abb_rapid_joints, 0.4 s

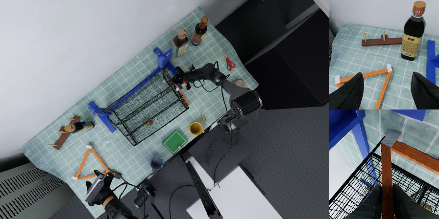R joints -11 103 -50 76 47 10, 379 -199 87, 42 66 -62, -84 2 -55, 13. L joints 12 43 -47 4 42 -4, 239 359 298, 79 26 -56, 27 -96 -6, 50. Camera 252 -44 1085, 3 -2 -100, -63 -78 0
T_ROB_R: MoveAbsJ [-11.0,102.9,-49.9,75.9,47.0,9.6], vmax, fine, tool0;
T_ROB_R: g_MoveTo 12.8;
T_ROB_L: MoveAbsJ [11.7,42.7,-46.7,3.8,41.9,-4.2], vmax, fine, tool0;
T_ROB_L: g_MoveTo 49.9;

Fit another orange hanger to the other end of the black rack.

T_ROB_R: MoveAbsJ [-12.3,102.9,-49.7,76.2,48.6,9.1], vmax, fine, tool0;
T_ROB_R: g_MoveTo 24.6;
T_ROB_L: MoveAbsJ [23.2,52.3,-38.7,18.0,21.3,-5.8], vmax, fine, tool0;
T_ROB_L: g_MoveTo 40.1;
